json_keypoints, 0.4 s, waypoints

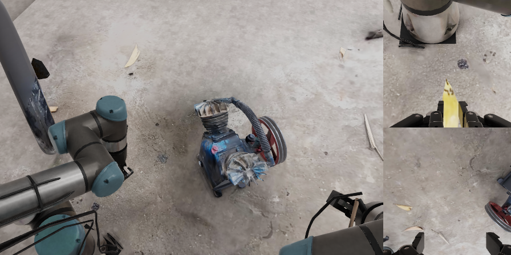R 373 -316 429, 50 -2 -87, 3 100 -1, 87. L 228 292 112, -26 1 -97, 3 100 0, 24. Camera 37 -134 1011, 46 31 -83, 55 -83 0
{"right": {"points": [313.4, -312.6, 532.6, 371.4, -369.1, 429.1, 374.9, -261.9, 428.1]}, "left": {"points": [259.0, 291.4, 227.6, 228.9, 314.2, 111.5, 227.6, 270.1, 111.6]}}

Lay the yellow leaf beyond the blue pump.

{"left": {"points": [438.5, 320.2, 243.3, 410.4, 334.2, 127.0, 407.6, 314.2, 127.0]}}
